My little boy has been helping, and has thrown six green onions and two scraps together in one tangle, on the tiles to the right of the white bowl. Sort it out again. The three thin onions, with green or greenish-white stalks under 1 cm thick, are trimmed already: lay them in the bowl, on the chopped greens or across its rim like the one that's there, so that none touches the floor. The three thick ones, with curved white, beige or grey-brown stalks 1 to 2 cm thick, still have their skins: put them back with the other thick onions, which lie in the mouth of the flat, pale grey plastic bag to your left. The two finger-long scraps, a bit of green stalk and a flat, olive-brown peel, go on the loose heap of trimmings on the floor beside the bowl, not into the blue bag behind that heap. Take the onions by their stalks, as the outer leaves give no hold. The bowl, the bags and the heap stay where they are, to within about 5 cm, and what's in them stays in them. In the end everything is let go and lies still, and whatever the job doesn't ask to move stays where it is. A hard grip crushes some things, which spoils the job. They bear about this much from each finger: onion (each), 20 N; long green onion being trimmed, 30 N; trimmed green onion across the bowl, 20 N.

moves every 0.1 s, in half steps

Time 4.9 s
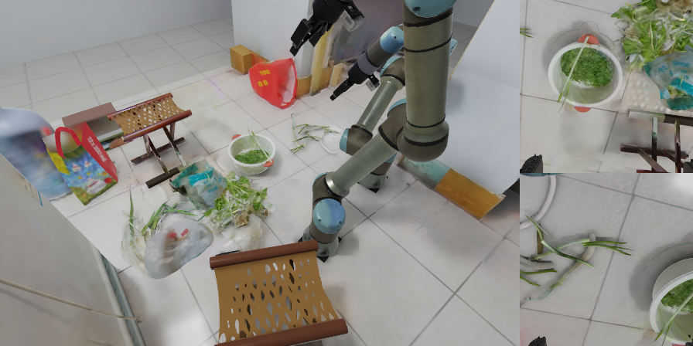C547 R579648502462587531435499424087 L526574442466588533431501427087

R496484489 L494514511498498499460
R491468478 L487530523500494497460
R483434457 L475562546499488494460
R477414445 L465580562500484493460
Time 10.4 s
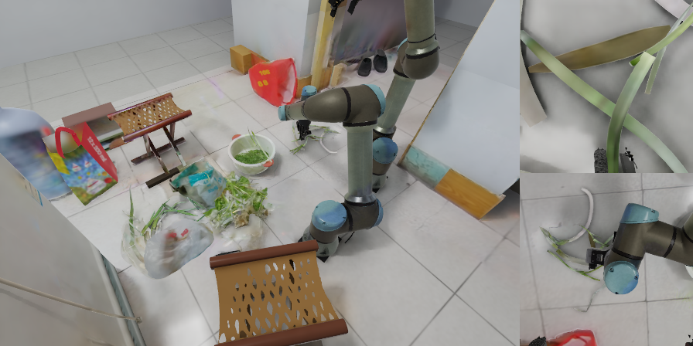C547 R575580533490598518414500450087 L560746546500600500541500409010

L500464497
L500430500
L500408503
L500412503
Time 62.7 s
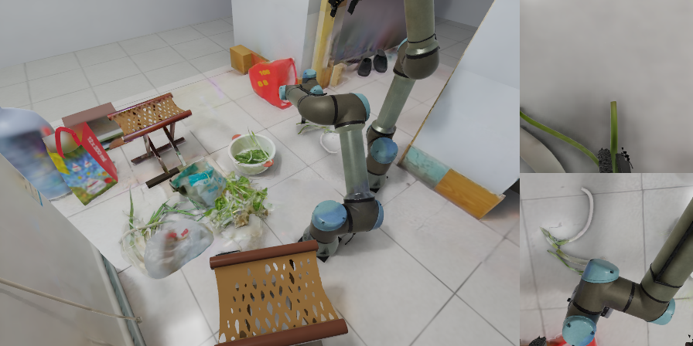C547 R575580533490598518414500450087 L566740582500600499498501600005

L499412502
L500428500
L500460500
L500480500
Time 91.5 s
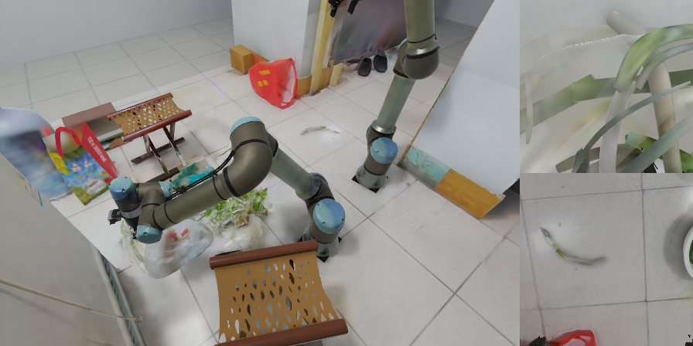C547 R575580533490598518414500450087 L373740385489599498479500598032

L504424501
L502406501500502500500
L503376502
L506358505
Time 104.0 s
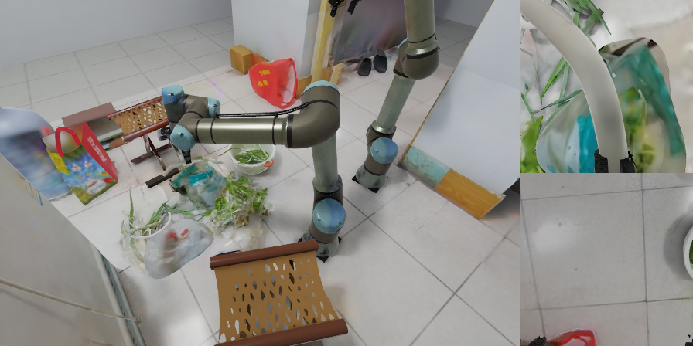C547 R575580533490598518414500450087 L418689441495600498467501594009

L377504404500494500500
L380504403500492500500
L377504404500494500500
L380512403500494500500
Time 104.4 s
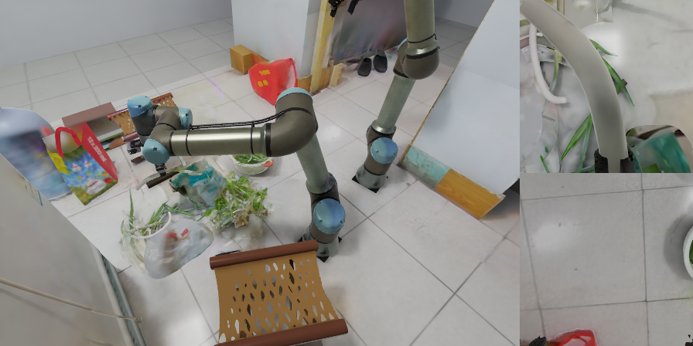C547 R575580533490598518414500450087 L395690424494600497463500593009

L380518403500494500500
L390548411500494500500
L396574418
L417610434
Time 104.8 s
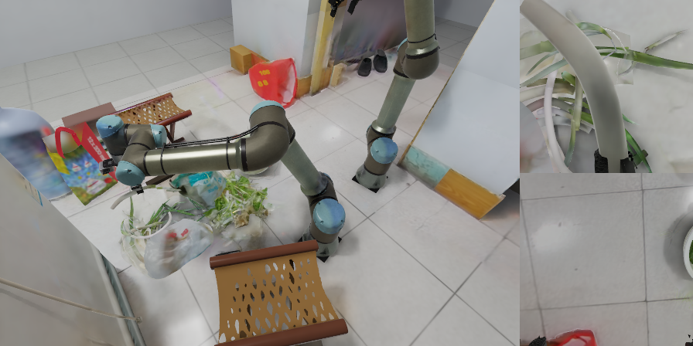C547 R575580533490598518414500450087 L375699408494600497460500592009

L431626445
L450636460
L457636464
L473618477
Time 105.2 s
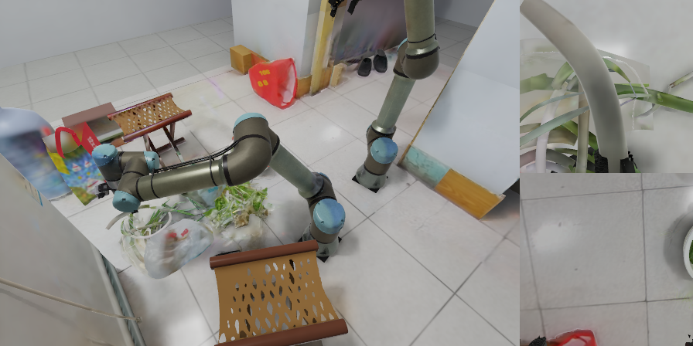C547 R575580533490598518414500450087 L366722400494600497460500592009

L484604485
L496576495
L500562497
L501544498
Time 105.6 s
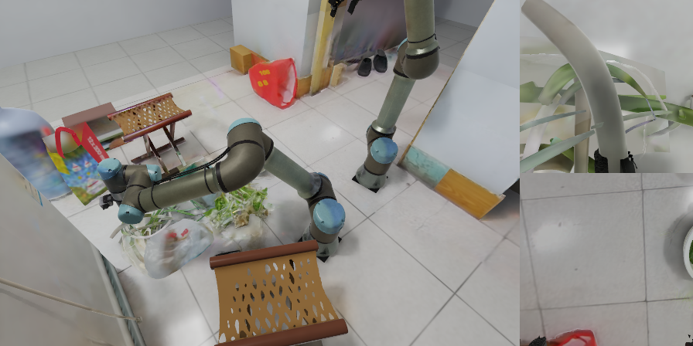C547 R575580533490598518414500450087 L364734399494600497460500592009

L501538498
L501522498
L503514500
L503508500
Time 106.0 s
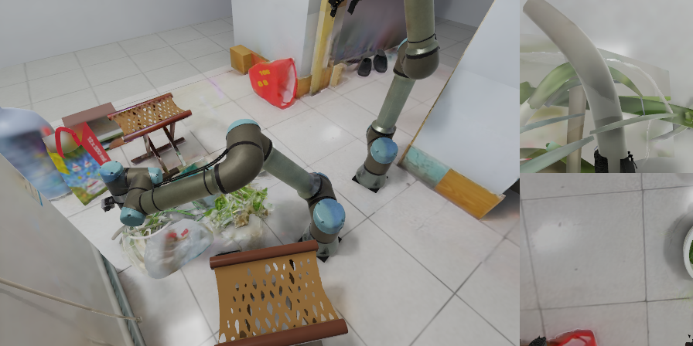C547 R575580533490598518414500450087 L364737399494600497460500592009

L503508500
L501508498
L501508498
L501506498
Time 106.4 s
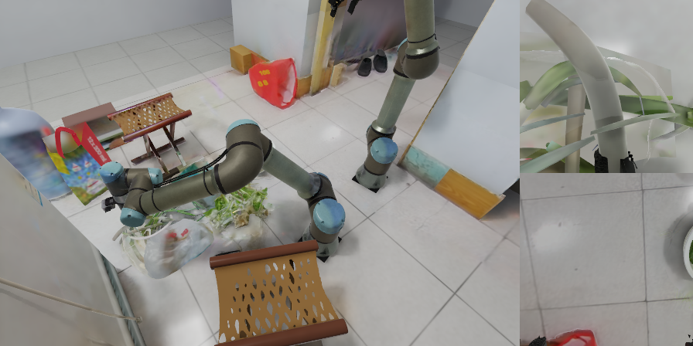C547 R575580533490598518414500450087 L364738399494600497460500592009

hold
hold
hold
hold
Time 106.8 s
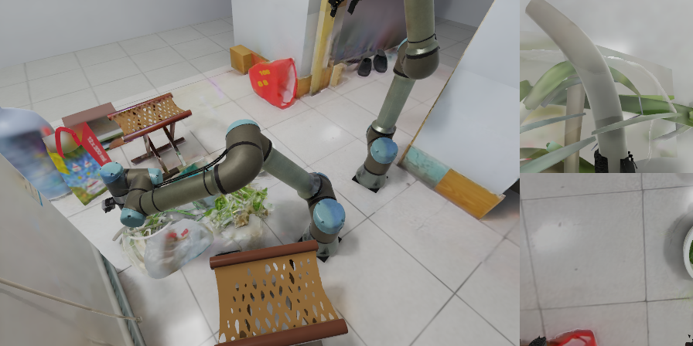C547 R575580533490598518414500450087 L365738399494600497460500592009

hold
L500500500499498502517
L500498500499498502517
L500496500500500500516
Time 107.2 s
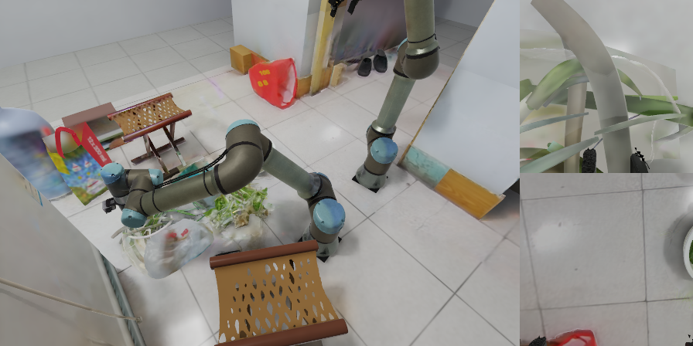C547 R575580533490598518414500450087 L365739399494600497459501591025

L499492502
L499474502
L502460501
L503422502
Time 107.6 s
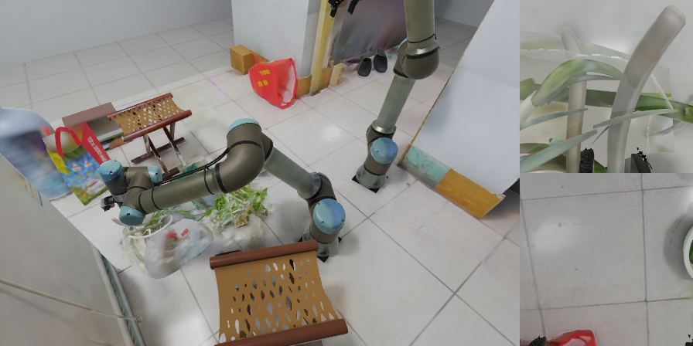C547 R575580533490598518414500450087 L365734399495600497460500592026

L505400504
L505372504500500503540
L505362504499500502540
L503366502499500502540
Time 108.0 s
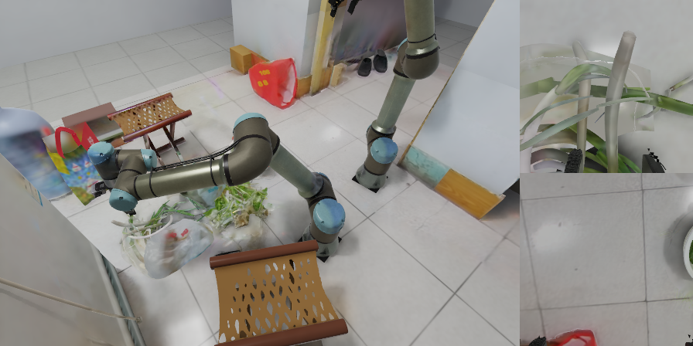C547 R575580533490598518414500450087 L366712399494600497460500592047

L502380501500500500540
L502412501502500501534
L500434500500500500520
L501468498500500500507
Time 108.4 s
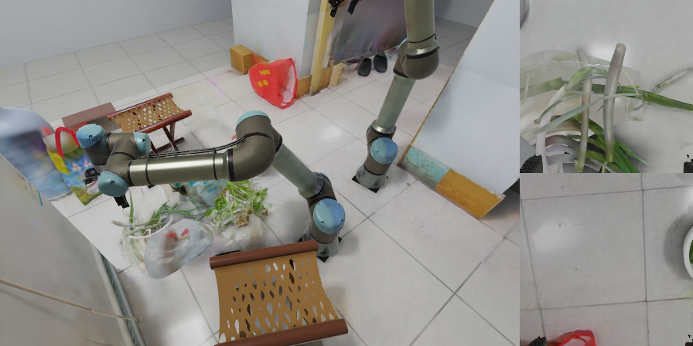C547 R575580533490598518414500450087 L366697400494600497460500592088

L498484499
hold
hold
hold
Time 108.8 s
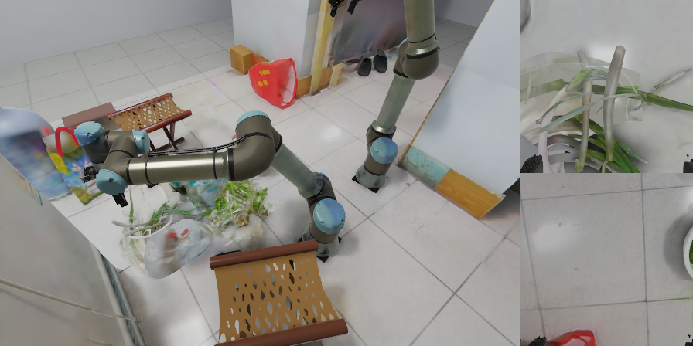C547 R575580533490598518414500450087 L366696400494600497460500592087

hold
hold
hold
hold
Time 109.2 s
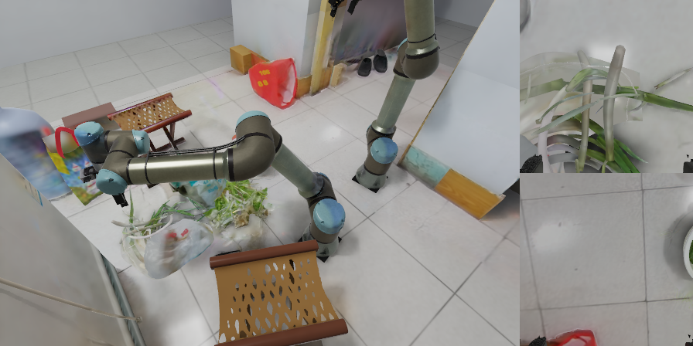C547 R575580533490598518414500450087 L366696400494600497460500592087

hold
hold
hold
hold
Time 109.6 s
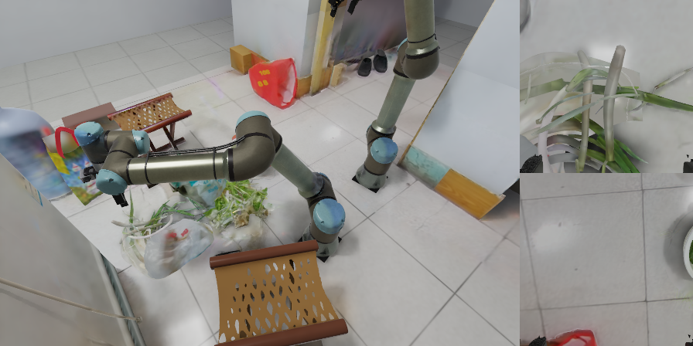C547 R575580533490598518414500450087 L366696400494600497460500592087

hold
hold
hold
hold
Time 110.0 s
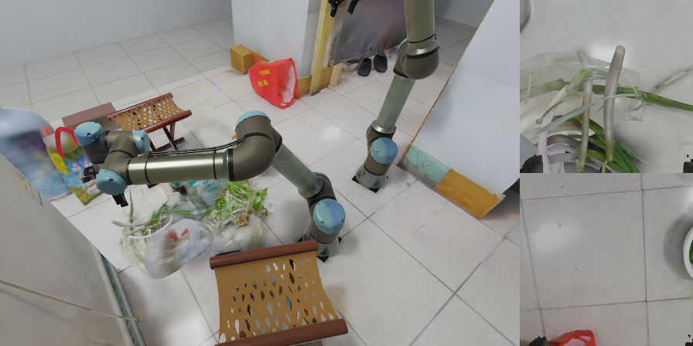C547 R575580533490598518414500450087 L366696400494600497460500592087

done
